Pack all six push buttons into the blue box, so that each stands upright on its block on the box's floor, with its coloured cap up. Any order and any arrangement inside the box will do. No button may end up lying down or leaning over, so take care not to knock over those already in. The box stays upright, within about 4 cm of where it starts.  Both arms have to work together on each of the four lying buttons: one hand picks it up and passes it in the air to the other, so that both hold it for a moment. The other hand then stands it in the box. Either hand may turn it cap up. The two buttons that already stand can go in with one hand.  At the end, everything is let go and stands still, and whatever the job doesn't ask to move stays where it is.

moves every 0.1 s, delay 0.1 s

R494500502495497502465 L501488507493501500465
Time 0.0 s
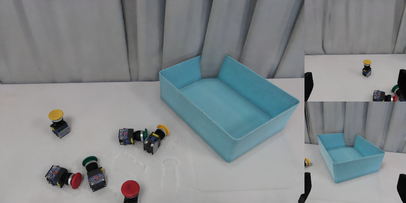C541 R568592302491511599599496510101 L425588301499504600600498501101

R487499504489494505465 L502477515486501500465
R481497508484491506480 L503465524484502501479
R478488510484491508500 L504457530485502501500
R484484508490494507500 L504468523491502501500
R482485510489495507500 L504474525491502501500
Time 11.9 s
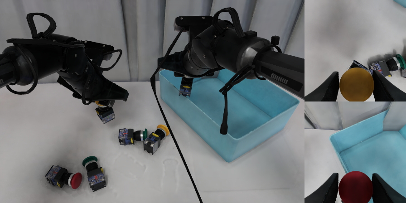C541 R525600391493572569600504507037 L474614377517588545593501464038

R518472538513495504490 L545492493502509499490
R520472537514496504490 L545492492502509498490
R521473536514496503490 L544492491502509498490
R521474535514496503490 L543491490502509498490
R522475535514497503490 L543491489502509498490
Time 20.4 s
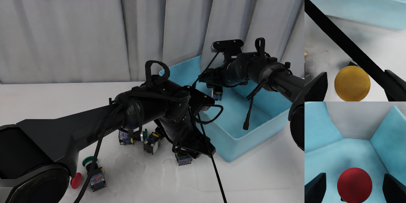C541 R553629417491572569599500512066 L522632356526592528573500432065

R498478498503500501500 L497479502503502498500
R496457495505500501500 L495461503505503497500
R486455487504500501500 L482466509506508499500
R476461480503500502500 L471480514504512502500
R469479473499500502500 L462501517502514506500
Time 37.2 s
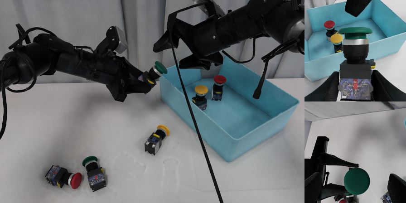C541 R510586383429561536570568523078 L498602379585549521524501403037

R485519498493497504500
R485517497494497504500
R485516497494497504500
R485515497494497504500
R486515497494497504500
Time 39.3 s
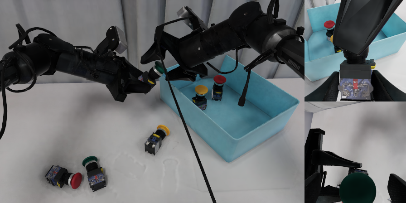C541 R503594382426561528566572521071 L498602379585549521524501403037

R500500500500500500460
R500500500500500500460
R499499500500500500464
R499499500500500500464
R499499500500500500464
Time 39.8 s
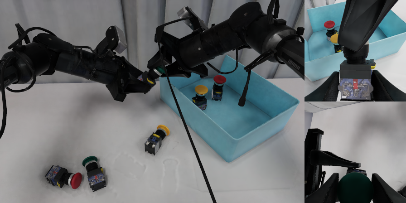C541 R504594383426561528566572521037 L498602379585549521524501403037

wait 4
L500500501500500500530
L500500500500500500530
L500500500500500500525
L500502500500500500506
R502499501
R502500501
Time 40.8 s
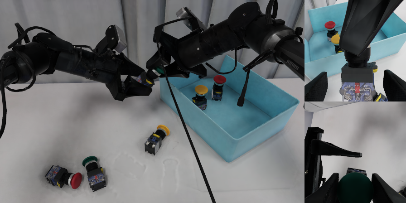C541 R503594382425561528566572520037 L498601379585549521524502403065

R502499501
R502500501
hold
R513494504503502499490 L493498498499499500500
R523488507504505498490 L487494496499498500500
R534494512505507493490 L484495493496496502500
R539500516506509489490 L482496491494494504500
R540509518505509486490 L489505489491494506500
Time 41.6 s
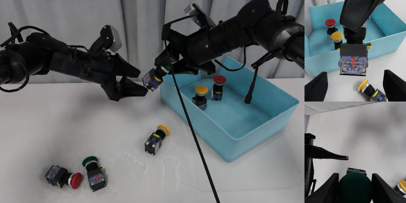C541 R510593384429563532570568521037 L495600378584550522526499403065

R539515518504509485490 L494515489488494509500
R540516518504508484490 L499522489487494510500
R541515519505508484490 L503525488487494511500
R543514520506509483490 L506525487488494512500
R544514521506509483490 L506525487488493512500
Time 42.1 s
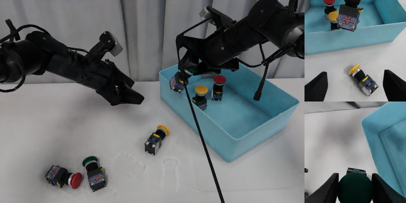C541 R524599389446574540584551518037 L493605373576562520535487407065

R545514521506509483490 L505524488489492512500
R546513521506508483490 L504524490490492513500
R547512521507508482490 L503524491492491513500
R548511521507508482490 L503524492492491514500
R548511521507508482490 L502523494494490514500
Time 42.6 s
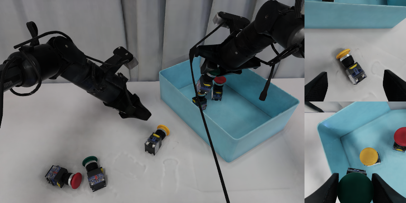C541 R540604394467582546594530515037 L496614368564575516546478414065

R548513521507507482490 L501522495495490514500
R547515520506506482490 L500521497497490513500
R546517520506506482490 L499520498498490513500
R538522517504505484490 L498519500500490512500
R530524515503503487490 L498517501501490512500
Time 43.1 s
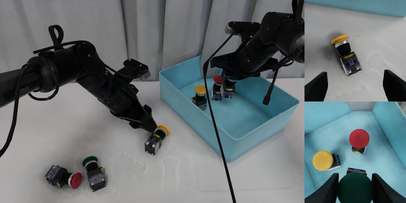C541 R555612399487586550599510510037 L497620364550585515560478423065

R521524512501502491490 L498516503502491511500
R515522511501501493490 L498513504503491511500
R512517510501501495490 L498512505504492510500
R510512510502501495490 L499512505505492509500
R510508510503501495490 L499511506506493509500
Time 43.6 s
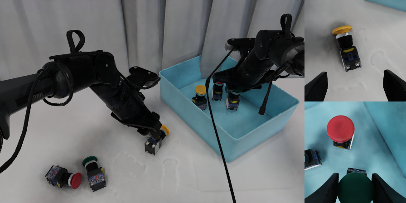C541 R559624400492589545600504508037 L498624362539590518571483432065

R510506509503501495490 L499510507506494509500
R510504509503501495490 L499508508507494508500
R510503509503501495490 L499507509508494508500
R510502509503501496490 L500506510509494508500
R509503508503501496490 L501506509509494508500
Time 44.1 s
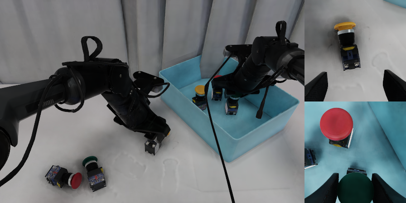C541 R560629400493590543600504508037 L500626361531592523579489440065

R510503507503501495490 L501505509509495507500
R509503507503501495490 L501505510509495506500
R509502507503501496490 L500504511509498505500
R509502507503501496490 L498503511508500505500
R509501506503500495490 L497503511508501505500
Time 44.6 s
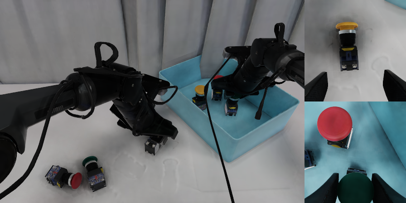C541 R560630401493590543600504508037 L501627360525593528584494446065

R509502506503500495490 L497502511507502504500
R509502506503500495490 L497502511507502504500
R509502506503500496490 L497502511507503504500
R508502505502501496490 L498502510506502504500
R506502502 L498501507505502503500
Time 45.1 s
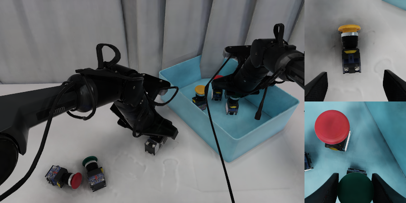C541 R561630402495589544600502508037 L501628362523592531584497446065

R504502501 L498500504503501502500
R502502500 L499499503
R501502499
R501502499
R501502499
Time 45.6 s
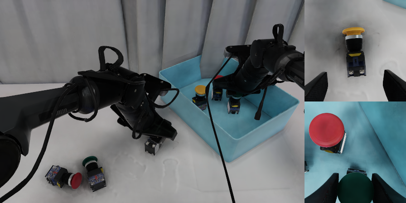C541 R562630402497589546600500507037 L500628363521592533583500445065

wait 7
R500501499499500500522 L501506502499500500492
R500501499500500500522 L502513503499499500492
R500501499500500500518 L503517504499499501495
R499495501 L503518505
R499476503504500501500 L504515505499499500500
R498462503507500501500 L504512505
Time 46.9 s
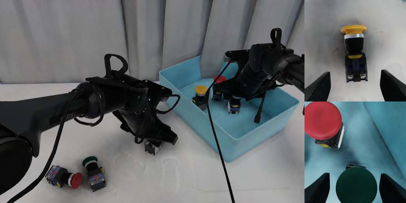C541 R562633401498590543600499507057 L501635364520593531584500446058

R497453502508499502500 L503509504
R495453500508499502500 L503507504500499500500
R495465499506499501500 L502504503
R493473497504499501500 L502503503
R491477497503499501500 L502503502
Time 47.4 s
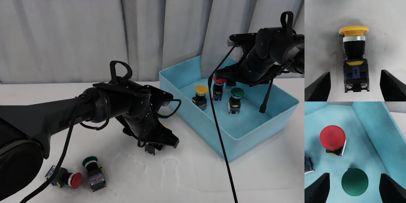C541 R562620402497587550600499508057 L502638365519593531585500447058

R490479497503498502500 L502502502
R489480497503498502500 L502503502
R488482497503498501500 L502502502
R488483497503498501500 L502502502
R489486497502498501500 L502501502
